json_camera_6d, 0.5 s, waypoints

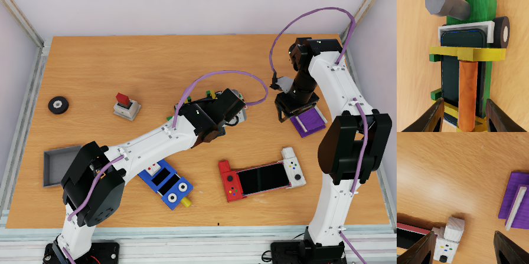R 270 -48 853, -4 56 83, 89 -36 29, 51. L 35 -54 843, 6 -24 97, 26 94 22, 37. Camera 863, 1 -40 -92
{"right": {"position": [0.270, -0.048, 0.853], "rotation": [-0.458, -0.746, 0.483, 0.888, -0.359, 0.286], "gripper": 0.051}, "left": {"position": [0.035, -0.054, 0.843], "rotation": [0.963, -0.243, -0.120, 0.264, 0.940, 0.216], "gripper": 0.037}}

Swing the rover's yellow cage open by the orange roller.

{"right": {"position": [0.285, 0.033, 0.856], "rotation": [-0.228, -0.662, 0.714, 0.971, -0.204, 0.121], "gripper": 0.050}, "left": {"position": [0.034, -0.052, 0.843], "rotation": [0.964, -0.241, -0.111, 0.259, 0.942, 0.212], "gripper": 0.037}}
